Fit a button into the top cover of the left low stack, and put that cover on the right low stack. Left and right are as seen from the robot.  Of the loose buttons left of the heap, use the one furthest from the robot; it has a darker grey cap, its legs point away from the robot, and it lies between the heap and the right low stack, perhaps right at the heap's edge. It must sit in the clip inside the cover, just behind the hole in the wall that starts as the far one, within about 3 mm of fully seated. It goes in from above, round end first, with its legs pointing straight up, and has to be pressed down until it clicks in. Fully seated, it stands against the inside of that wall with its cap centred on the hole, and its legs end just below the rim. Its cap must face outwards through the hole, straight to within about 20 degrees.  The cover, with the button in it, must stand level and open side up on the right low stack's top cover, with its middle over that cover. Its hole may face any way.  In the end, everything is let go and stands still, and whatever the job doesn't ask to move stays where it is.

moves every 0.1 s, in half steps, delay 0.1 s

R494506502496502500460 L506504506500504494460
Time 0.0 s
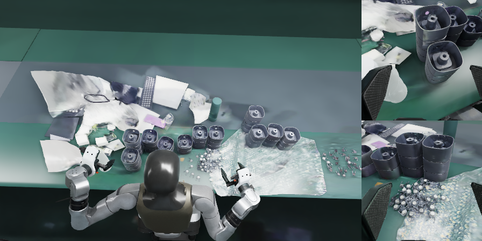C558 R564743342467525591594505533083e547747273 L426724345534559574591498460082e415721281

R490510507492504498460 L515510511501506486460
R477522513484508497460 L529518520503514474463
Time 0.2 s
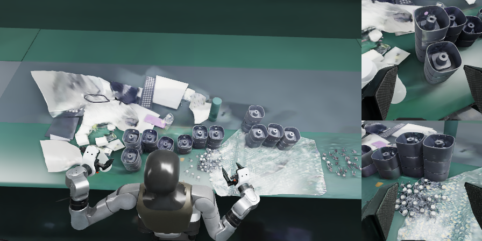C558 R563743342467526591594505533059e547747273 L427724345536558573591496459059e415722282

R469532518476512495471 L540524526502518464482e502520508
R461540520472514494483 L548526531500522460493e501518512
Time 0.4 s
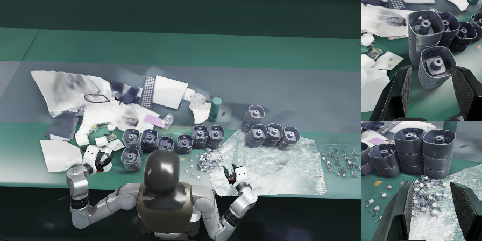C558 R560746344471533590595506529027e547747273 L430727348546552572588486454033e415725283

R461540520470514494494 L554522535500524458500
R461542520470514496500 L562518537502526460500
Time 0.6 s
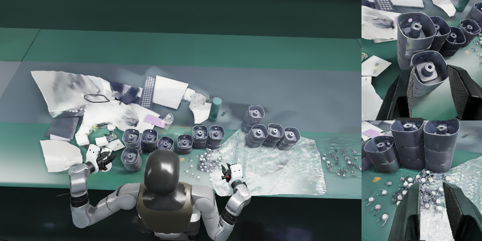C558 R557749345475541588597507524021e547748274 L434729351557546569582476448032e415727285

R461540520470514496500e536482506 L566518536500528460500
R463542518470514494500e552466501 L572516534498530462500
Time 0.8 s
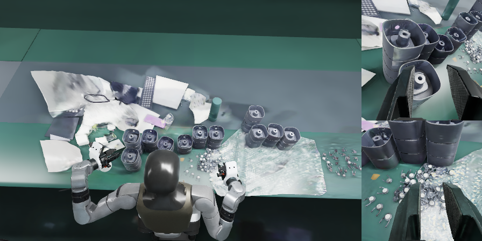C558 R556752347480547586598506519021e548747275 L438730354565539565576469444032e415729287

R447540517470508500500 L576512534498532462500
R447538517472508502500 L582508529498532466500
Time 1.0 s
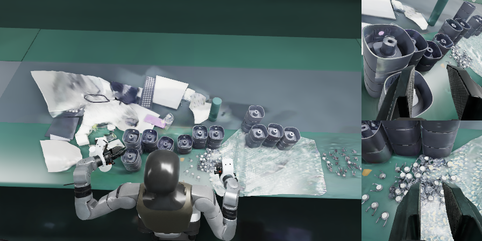C558 R553756349486556582599505514021e553745276 L444731357574531559567460437032e415731292

R449540515472508500500 L584504525496532468500
R464536500474504497500e518500539 L563504514497524478500
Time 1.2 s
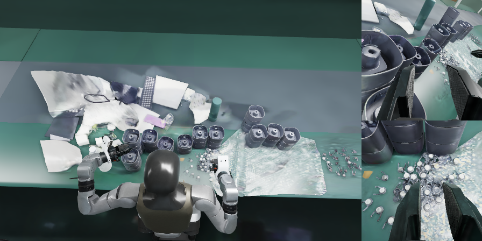C558 R549759352491563578600505508021e555747283 L453732361584521550554452431032e416734297

R466536500474502499500e535476512 L563500512497524480500
R465530514478506501500 L571498512497528480500
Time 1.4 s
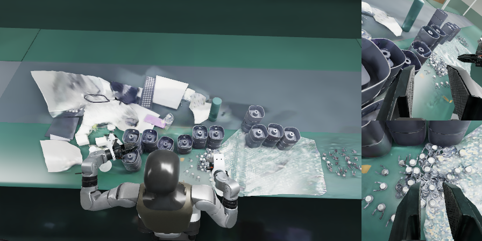C558 R547762352493569572600503507021e558746287 L458732362588517545546448428032e416735302

R463526516482506505500 L569492512499526482500
R463528518482508505500 L570498506495528484500
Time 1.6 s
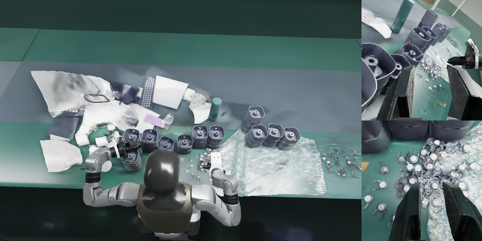C558 R544764353494573568600504505021e560745289 L464732364592511537537445425032e418737306

R465530520480508501500e525482549 L578496504495530486500
R467530522480508499500e523482553 L578492504497530488500
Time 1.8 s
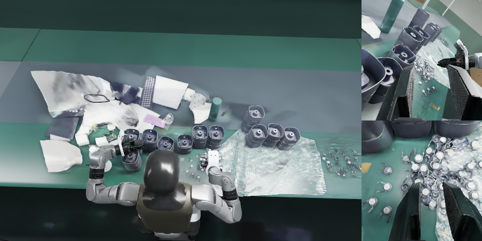C558 R541766356496576565600503502021e562743293 L470731365595508529528443423032e419738311

R469534522480510501500 L580496497495530490500
R467534524480510501500 L582498491494530494500
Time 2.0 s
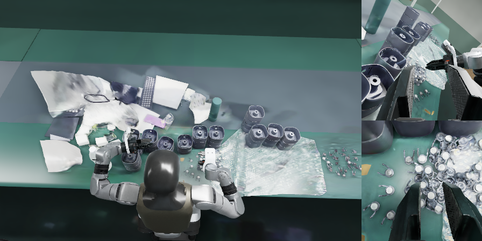C558 R539768357498579562600502500021e564742297 L475731365597505523521441422032e421739315

R471534526480508499500 L584498491496532496500
R475534523482508499500 L579500487496530500500
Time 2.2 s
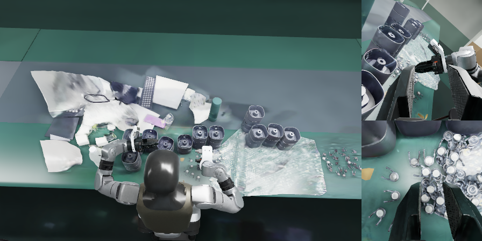C558 R536772360500582557600502497021e564742303 L485731365599502512511439422032e425740321

R477530521484508501500 L571504486496526502500
R483520521488506499500 L559502485498522504500
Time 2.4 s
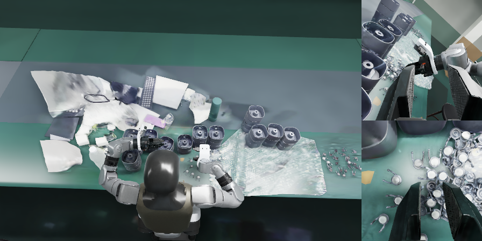C558 R534774362501584554600502495021e564741306 L490731364600502505506438422032e427741325

R487514519490504499500 L547500487500520504500
R491508517492502498500 L539498490502516504500
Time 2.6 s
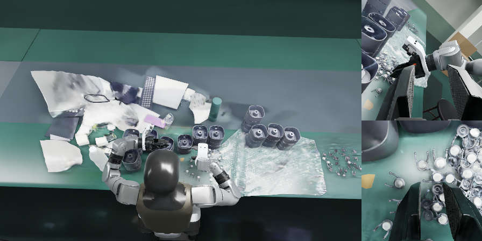C558 R533776363502586551600502493021e561743309 L494732363600503499501436423032e430741328

R495502514494502498500 L529496490502512502500
R499496514 L524494491502510502500
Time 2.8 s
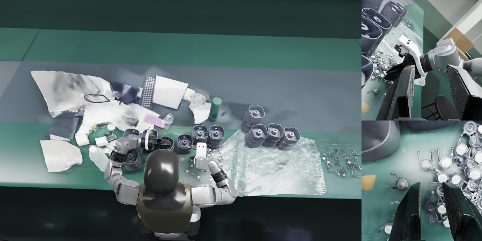C558 R532779364503588547600501492021e558746311 L498733362600504494498435424032e432741330

R499494514 L522492493504508502500
R497492514500500498500 L520490493506508502500
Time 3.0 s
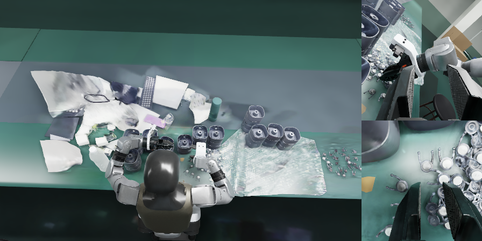C558 R532779364503588546600501492021e556747312 L499733362600505493497435424032e433741331

R495492514 L518490493506508502500
R495492512 L518490493504508502500
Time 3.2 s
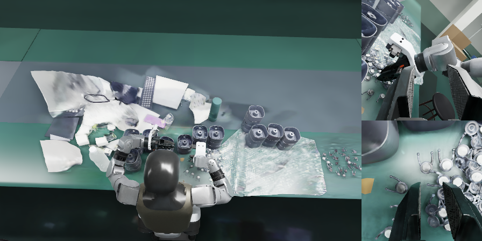C558 R531779365504589546600500491021e556748312 L500733362599505491497435424032e434741332

R497492512500500500500 L518490493504508500500
R495492512 L518490493504508500500
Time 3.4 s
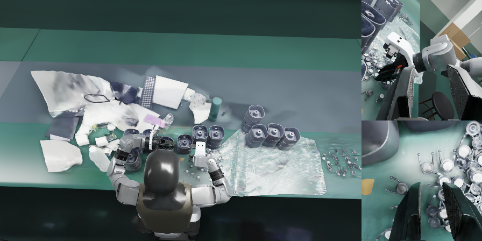C558 R531780365504589545600500491021e555748313 L502733362599506490496434425032e434740332

R495492512e501494512 L514490495506506500500
R497490510e507492510 L508488496506504500500
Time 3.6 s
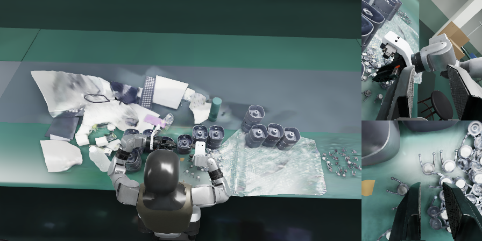C558 R531780365505589545600499491021e554749313 L503733361599506488495434425032e435740333

R494490508 L506486496506504500500
R490490509 L506486496506504498500
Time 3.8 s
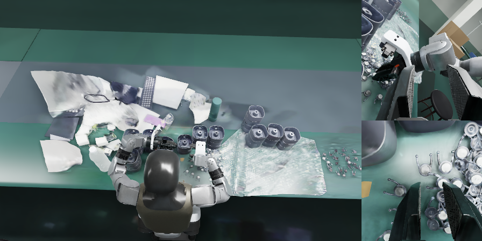C558 R532780365505589544600499490021e554748313 L503734361599506488495434425032e435740333

R492490508 L504486496508504498500
R498490506 L504486496508504498500
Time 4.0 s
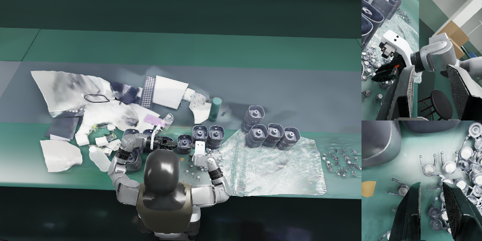C558 R531779366504589545600500491021e554749313 L503733361599506488495434425032e435740333

R500494504e506494504 L504488496506502500500
R498496502e508494502 L502492498
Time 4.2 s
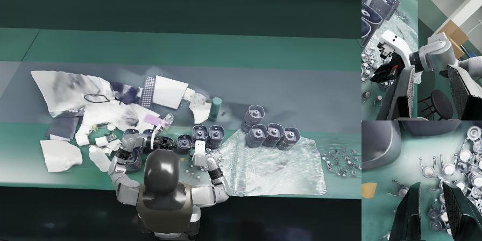C558 R531779366505589546600499491021e554748314 L503732361599506487494436424032e436740334

L502494498
R494500498 L500494498
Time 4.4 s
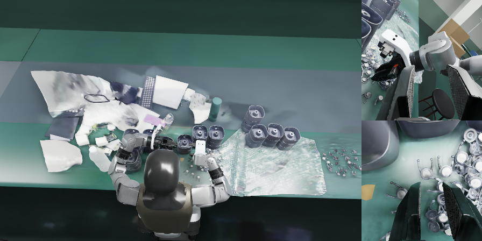C558 R531779367505589546600499491021e554748314 L503733361599507487495436423032e436740334

L500496498
hold
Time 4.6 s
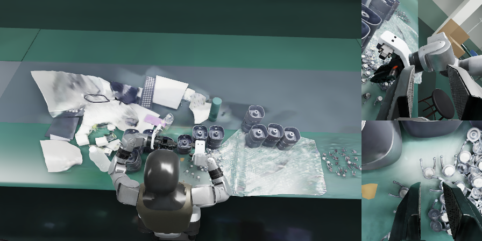C558 R531779366504589546600500492021e554748314 L504732361599506487494436423032e436740334

hold
hold
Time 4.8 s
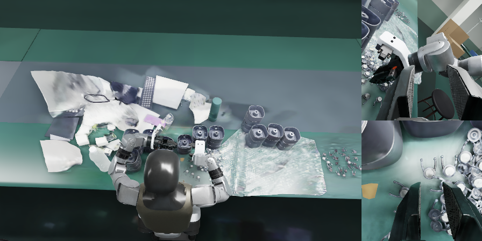C558 R531779366504589546600500492021e554748314 L503732361599506487494436423032e436740334

hold
R500510504
R503520510
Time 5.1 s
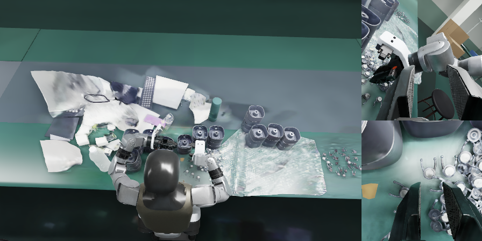C558 R530779366503589546600501492021e554748314 L503732361599506487494436423032e436740334

R505518510
R509516512
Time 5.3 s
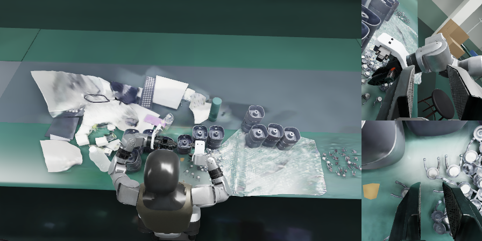C558 R530780367502589545600502492021e554749314 L503732361599506487494436423032e436740334

R505516510
R505518510
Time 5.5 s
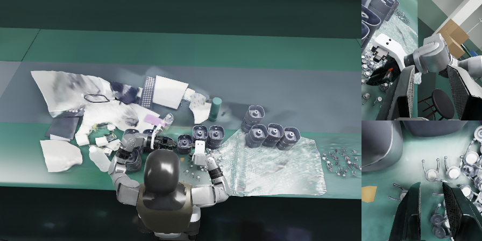C558 R530782368502589545600502492021e553749314 L504732361599506487494436423032e436740334

R504516508
R504516508
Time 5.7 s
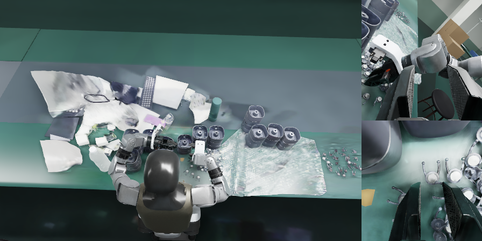C558 R530783368502589545600502492021e553749314 L504732361599506487494436423032e436740334

R504514506
R504514506
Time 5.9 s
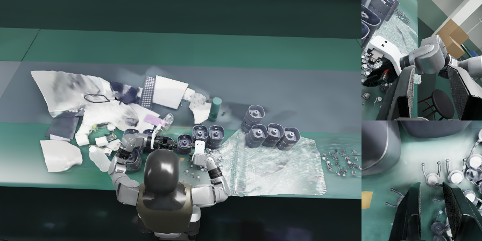C558 R530784369502589545600502491021e553749314 L504732361599506487494436423032e436740334

R504514506
R504512504
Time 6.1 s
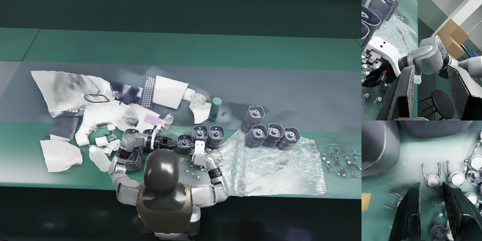C558 R531785369502589545600502492021e553749314 L504732361599506487494436423032e436740334

R504508502
R504504502
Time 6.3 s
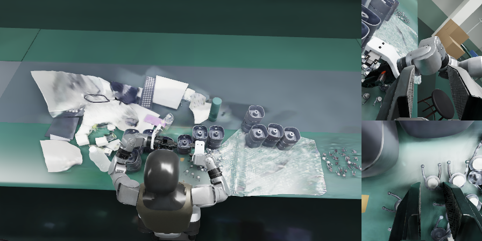C558 R531786369502589545600501492021e552749314 L504732361599506487494436423032e436740334

R502504500500502496486
R502504500500502498486
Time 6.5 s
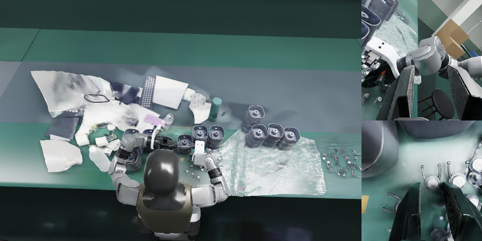C558 R531786369502589545600501492018e552749314 L504732361599506487494436423032e436740334

R502504500500502498493
R504502500500500498493
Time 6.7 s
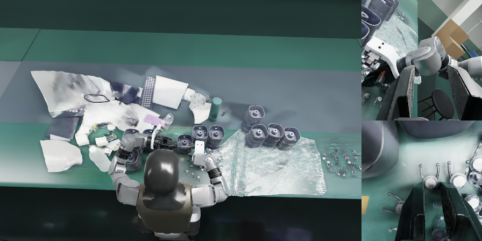C558 R531786369503589546600501491015e552749314 L504732361599506487494436423032e436740334

R504502500500500498493
R502502498
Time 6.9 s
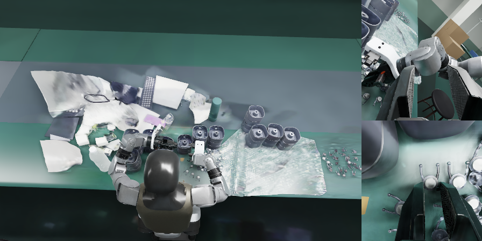C558 R531786369503589546600501491015e552749314 L504732361599506487494436423032e436740334

R504502498
hold
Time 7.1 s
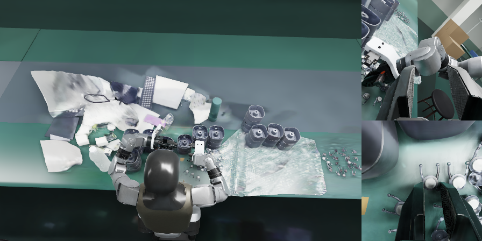C558 R531786370503589546600501491015e552749314 L504732361599506487494436423032e436740334

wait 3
R502490496500498502490
R502478494500494506490
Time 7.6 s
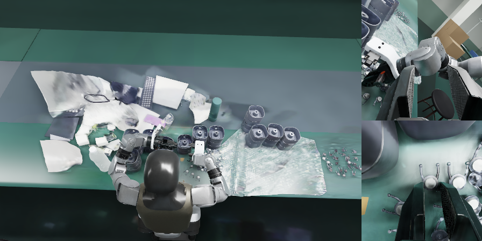C558 R531786369504589546600500491015e553749314 L504732361599506487494436423032e436740334

R498454492503486518490
R490430495508478532490
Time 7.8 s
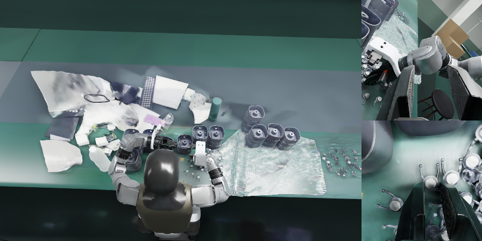C558 R532785368503589545600501493015e554748313 L504732361599506487494436423032e436740334

R484426495510472539490
R480430495510470541490
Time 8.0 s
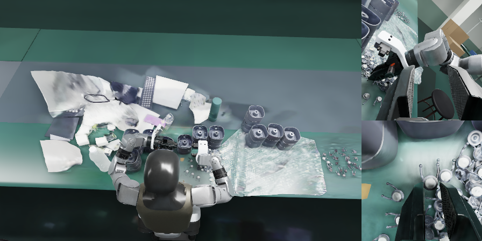C558 R533778367489588547599511502015e559745312 L504732361599506487494436423032e436740334

R480436495510470541490
R480438495508470542490
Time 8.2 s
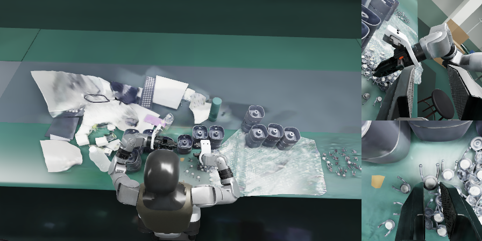C558 R532774366476585547597521512015e564741310 L504732361599506487494436423032e436740334

R478440497508470542490
R486442499510472539490
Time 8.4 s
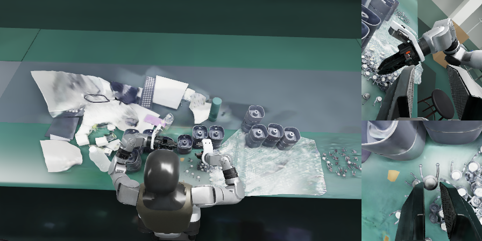C558 R530770365464581546593531519015e566738310 L504732361599506487494436423032e436740334

R492446500510474537490e516476495
R490446501510474535490e518472497
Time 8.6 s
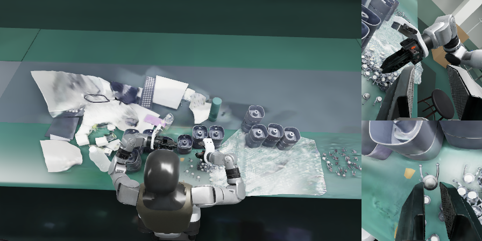C558 R528765364447574542585544530015e567736309 L504732361599506487494436423032e436740334

R484446505512474535490
R476448507512474537490
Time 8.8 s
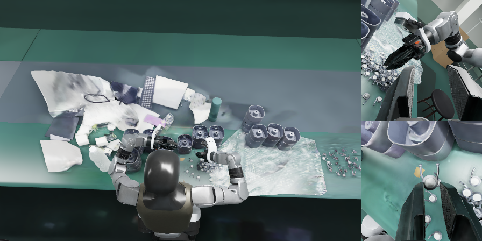C558 R527762363436567538577552537015e568734309 L503732361599506487494436423032e436740334

R476446509512476537490
R472446510512474535490
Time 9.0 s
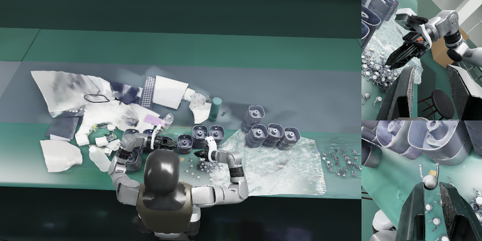C558 R525758364427558535568559544015e568734310 L504732361599506487494436423032e436740334

R467448510512474535490e501484522
R465450510512474535490e497486526
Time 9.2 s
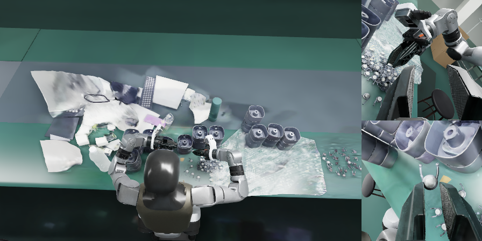C558 R522754364418550529557564551015e568733312 L504732361599506487494436423032e436740334

R463452510512472537490
R459452512512472537490
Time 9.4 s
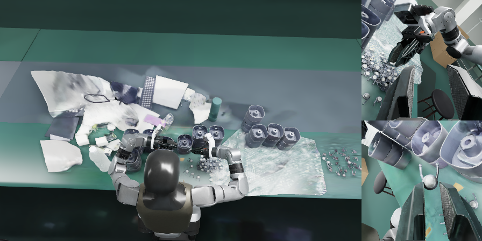C558 R519751364411540523545569557015e568732314 L504732361599506487494436423032e436740334

R459454510512472537490 L498504508500500504500
R463456510510476533490 L495506516498500508500
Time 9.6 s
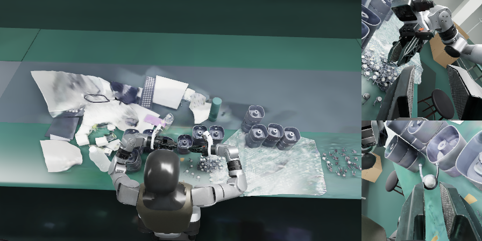C558 R514748365406529516532572562015e566732317 L503732361599506487494436423032e436739334

R474466507509484526490 L495508516499500510500
R478468507507486522490 L493514520499500512500
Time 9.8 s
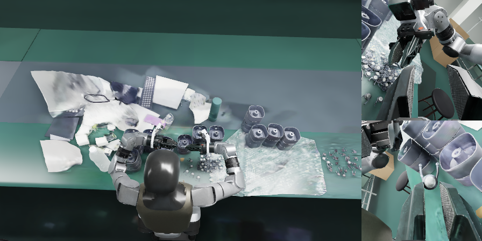C558 R512746365403521511523573564015e565733320 L503732362599508487495436424032e436738335

R480468507509486520490 L493516522499500514500
R480468509509488518490 L491516527499500516500
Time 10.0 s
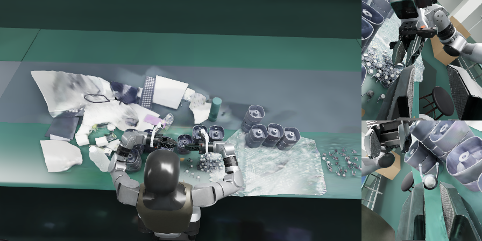C558 R511745365402517508518574565015e564733321 L503732363598510486496436424032e436737336

R484474507509490516490 L493516522497500514500
R486474507507492514490 L493516518497498512500
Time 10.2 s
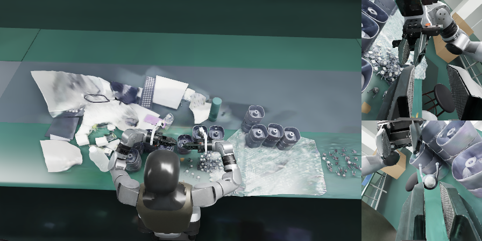C558 R509743366401512504511574567015e563734323 L502733366598515485498435424032e436735338

R490476507507494512490 L495512514499498510500
R492476506507494510490 L495510512500500508500
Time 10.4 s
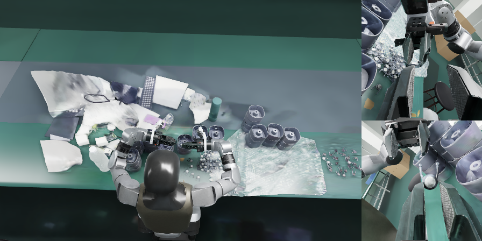C558 R508743366401510502509574567015e562734324 L502734366598516485500434425032e436734338

R490476507509494510490 L495508514500500508500
R490474507509494510490 L493510516501498510500
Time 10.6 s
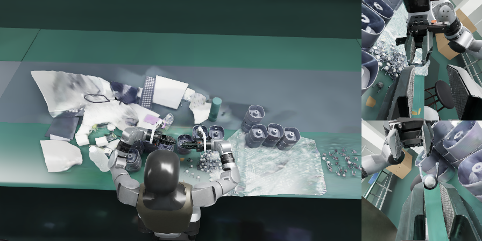C558 R507742366400508500506574567015e561734325 L502735367597518485501434425032e436733339

R492476504507496510490 L495508514500498508500
R494478506506498508490 L497506510500498506500
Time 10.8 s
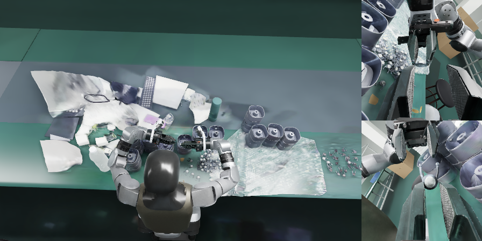C558 R507741366400506499504574568015e561734325 L501735368597520485502434425032e437732340

R496480506506498506490 L498504508
R496482504506498506490 L498502506
